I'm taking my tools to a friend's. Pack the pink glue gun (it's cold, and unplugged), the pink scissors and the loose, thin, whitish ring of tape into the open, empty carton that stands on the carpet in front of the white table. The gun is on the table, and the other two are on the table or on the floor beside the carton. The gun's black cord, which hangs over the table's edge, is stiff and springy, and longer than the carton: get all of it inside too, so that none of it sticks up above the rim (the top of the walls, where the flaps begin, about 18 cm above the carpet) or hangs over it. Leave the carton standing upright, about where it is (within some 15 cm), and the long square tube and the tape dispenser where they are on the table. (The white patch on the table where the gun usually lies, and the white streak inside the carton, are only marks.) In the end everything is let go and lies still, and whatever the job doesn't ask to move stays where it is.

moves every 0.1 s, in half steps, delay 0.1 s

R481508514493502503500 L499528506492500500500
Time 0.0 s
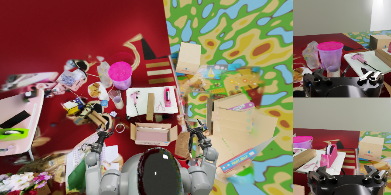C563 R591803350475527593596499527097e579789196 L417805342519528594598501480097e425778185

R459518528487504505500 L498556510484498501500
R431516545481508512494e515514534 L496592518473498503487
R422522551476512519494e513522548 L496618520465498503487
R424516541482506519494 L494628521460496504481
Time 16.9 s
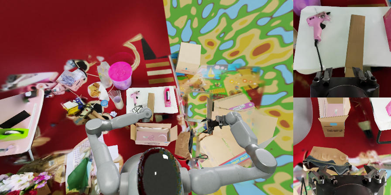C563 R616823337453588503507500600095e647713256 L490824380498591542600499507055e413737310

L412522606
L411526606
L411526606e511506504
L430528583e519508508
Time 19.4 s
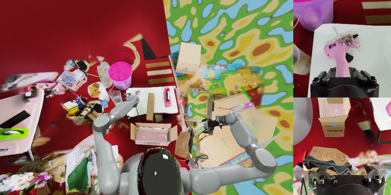C563 R616823337453588503507500600095e647713256 L468843415496590544600500509033e422738314

L496502499500500500468e503484507
L493474496e489470504
L489448492
L490408488
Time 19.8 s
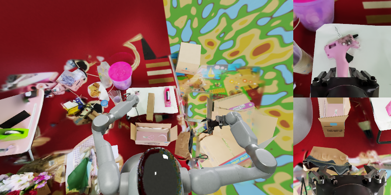C563 R616823337453588503507500600095e647713256 L466839413495590543600501509033e419733313

L492382482
L498366481500504498490
L506366479500508498490
L517368477500514498490
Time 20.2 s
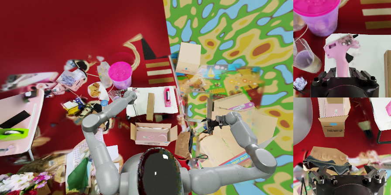C563 R616823337453588503507500600095e647713256 L463814409496590543600501507033e409722310

L521370476500516498490
L525374477502518498490
L525378477502518498490
L525394477500516498490
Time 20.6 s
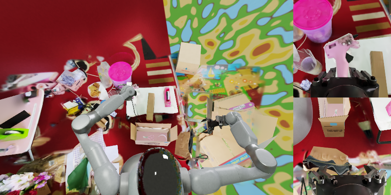C563 R616823337453588503507500600095e647713256 L468785404502590543600501493033e404705306

L523404480500514498490
L514418482500512500490e519356477
L509424486502512502490e534354472
L505434485501510504490
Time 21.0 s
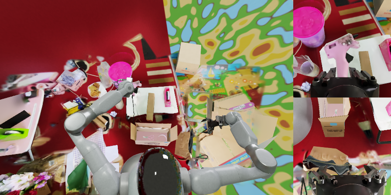C563 R616823337453588503507500600095e647713256 L472770401508590543599499484033e407684302

L504440482500510502490
L510448480498512502490e571372455
L504448480499512504490
L504456478499512504490
